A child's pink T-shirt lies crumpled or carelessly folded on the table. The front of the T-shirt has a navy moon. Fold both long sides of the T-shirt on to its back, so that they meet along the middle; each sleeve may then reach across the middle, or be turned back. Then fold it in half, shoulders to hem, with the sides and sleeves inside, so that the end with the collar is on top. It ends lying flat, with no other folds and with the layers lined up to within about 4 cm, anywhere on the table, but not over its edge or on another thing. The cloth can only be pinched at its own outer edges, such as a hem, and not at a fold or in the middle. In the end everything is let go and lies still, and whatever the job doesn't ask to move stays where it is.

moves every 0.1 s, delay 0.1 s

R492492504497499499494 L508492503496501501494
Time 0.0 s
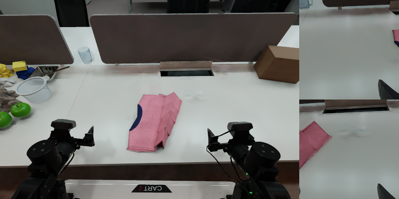C548 R569630324485533593599508513089 L430630328512529595599499488089

R485485507493499498494 L517484505493501501494
R476469513491499496486 L526469510490500502485
R471460517488499495489 L530462513487499502488
R466458520485499495482 L535459514483499503482
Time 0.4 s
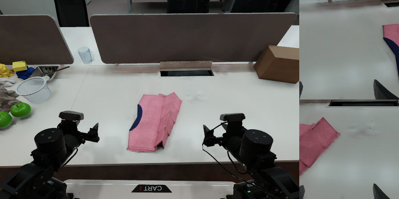C548 R562626326483543588598506516078 L438625329516540591599500483079

R464460519483500494487 L537461513480499504487
R463461517482499494481 L538462512479499504480
R464462516481499494487 L538464511479500504486
R468466514482499494483 L534467509480500504484
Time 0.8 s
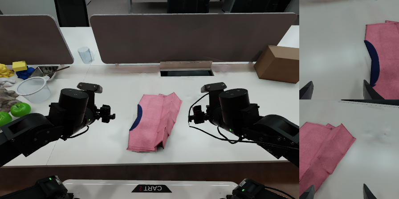C548 R545606336483564575598502520052 L457606336516563576598499480052

R471471511483499494489 L530472507482500504490
R480480506487499495490 L521480503486500504490
R487486503490500496495 L514487501489500503494
R495494500494500497500 L505494499493500502500
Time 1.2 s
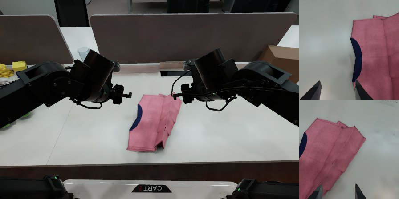C548 R534595341486578561597500522036 L469595340514577562598499479036

R499499498497500499500 L500499498497500501500
R501500497 L498500498
L498499499
L498499499
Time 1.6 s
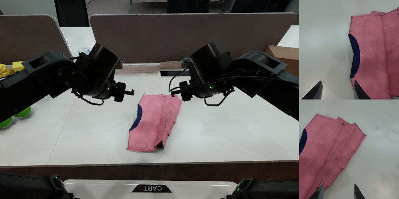C548 R533595341487580558597499522034 L470594340514580559598499478035

L498499499
hold
hold
hold
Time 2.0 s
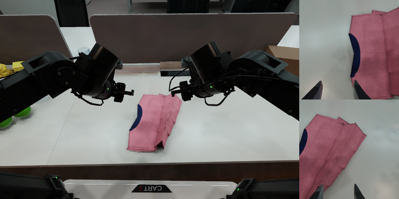C548 R533594341487580558597499522034 L470594340513580558598499479034

hold
R490509499501501500500 L502508508498500501500
R480518497502502500500 L504518515495501502500
R467532497503504500500 L510532526492503503500
R459538497504506501500 L514539532490504502500
R452542497505507501500 L516544537488505502500
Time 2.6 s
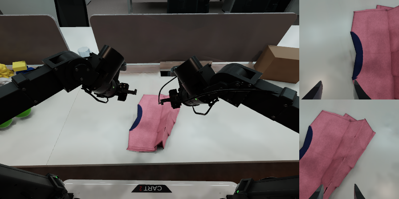C548 R525601339488580559598499522034 L470600345511584554598501479034

R451542497506507502500 L516546539487505502500
R451543497507508502500 L516547540487506502500
R451543497507508502500 L515548539487506503500
R450543496507508502500 L515548538487506503500
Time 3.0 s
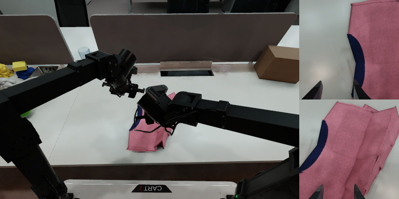C548 R503621335491577563599498516034 L477621362509593537597501474034

R450542496506508502500 L514548536486506503500
R453538497506507502500 L512545532486505503500
R458534498506507502500 L510540527487504503500
R470525499506506501500 L507530518490504502500
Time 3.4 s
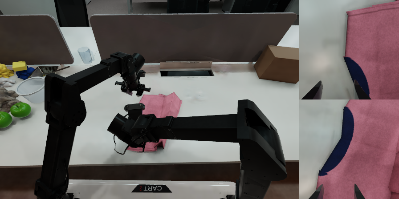C548 R484639332495574567600498510034 L482639378506598521595500470034

R479517500505505501500 L505522511492503501500
R491506503504503501500 L502511503495502501500
R499499504503502500500 L500505498497502500500
R502496504503501500500 L499501497
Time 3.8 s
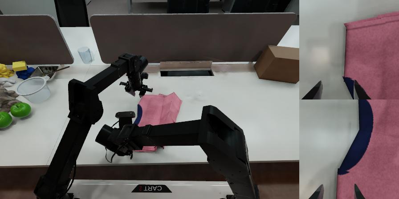C548 R476647331497573569600499506034 L484646383505599514595500468034

R503497503503501499500 L500501498
R503498503 L500501498
R504498503
R503499502
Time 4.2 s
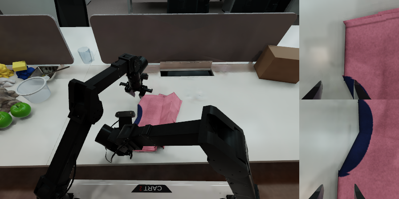C548 R476646332497571570600499505034 L484647382505599513594500466034

hold
hold
hold
hold
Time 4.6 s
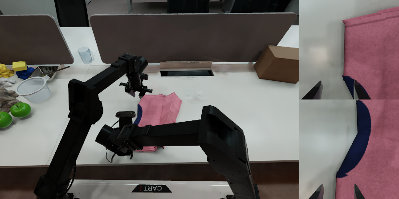C548 R476646332498571571600498505034 L484647382505599512594499466034

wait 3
R499501500 L502502500
R499504500501499500500 L504504501
R498506500502498500500 L505506501502501500500
R498507500 L506509501
R497507500502498501500 L506509501502501500500
R498508499 L505506502
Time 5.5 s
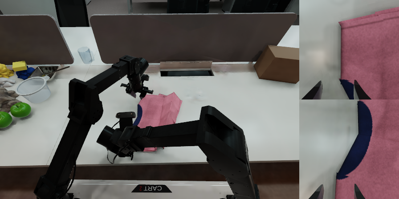C548 R476647333496569572600499506034 L485649382506599514594499465034

R498509499 L502507501
R498509499 L501506501
R499509499 L500506501
R499510499 L500506501
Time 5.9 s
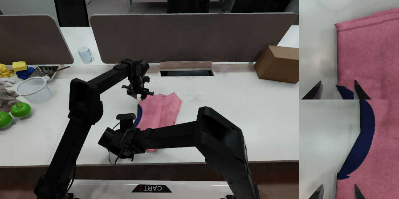C548 R476650333495568573600499507034 L486651382507599514594499465034

R499510499 L500507501
R500510499 L500506501
R500509499 L500506501
R499510499 L500507501
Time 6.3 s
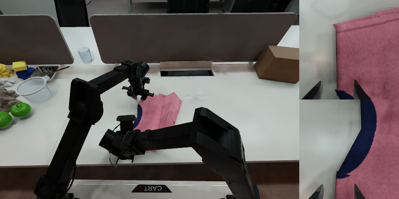C548 R476652333495568573600499507034 L486654382507599514594499465034

R499510499 L500507501
R500510499 L500507501
R500510499 L499508500
R500509499 L499507500
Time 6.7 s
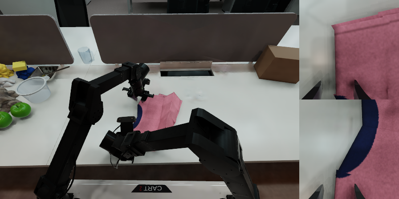C548 R476654333495568573600500507034 L486655382507599515594499465034

R500510499 L499509500
R500512499 L499512499
R500512498 L498513498
R500500500500500500500 L500500500500500500500
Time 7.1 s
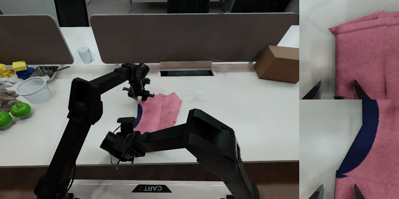C548 R475655333495567574600500507034 L487656383508598517594498465034

R500500500 L500500500
R500502499 L500502499
R500502499 L500503499
R500502499500500500488 L500505498499500500488
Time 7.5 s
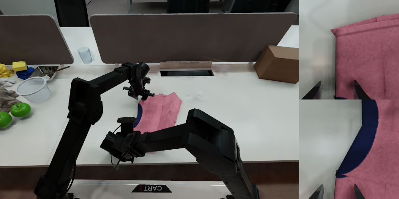C548 R476655334495566575600500506034 L487655384509598518594498465034

R500502499500500500488 L500505498499500500488
R500502499499500500493 L500504499500500500493
R500502499 L500503500
R500502498 L499502499
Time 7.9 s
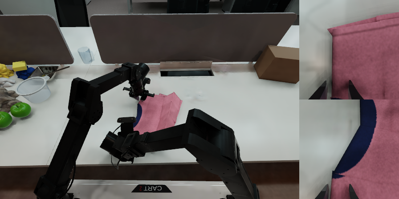C548 R476655334496566575600500506023 L487655384509598518594498465023

R499502499 L499502499
R499502499 L499502499
R499501499499499500478 L499502499500500501477
R499501499500500500478 L499502499500500501477
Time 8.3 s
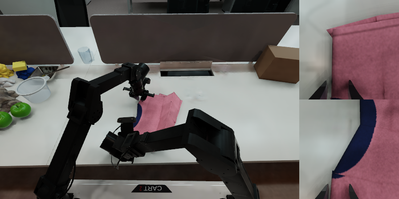C548 R476655334495566575600500506017 L487655384509598518594498465018

R500501500500500500489 L498502499499500501489
R500500500500500500489 L499501499499500501489
R500500500500500500489 L499501499499500501489
hold
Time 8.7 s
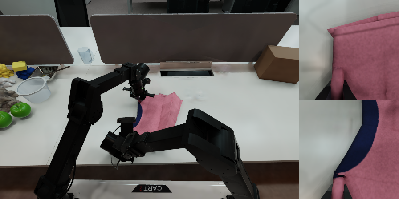C548 R475655334495566575600500507012 L487655384509598518594498465012

hold
hold
hold
hold
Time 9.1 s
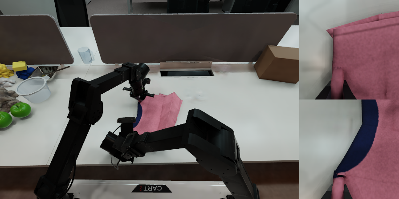C548 R475655334495566575600500507012 L487656384508598518594498465012

R502495498502499500490 L500496499497499495490
R504490497503499501490 L500490498494497491490
R506483495504498501490 L501484497491496485490
R505476496506498503490 L502478498490495482490
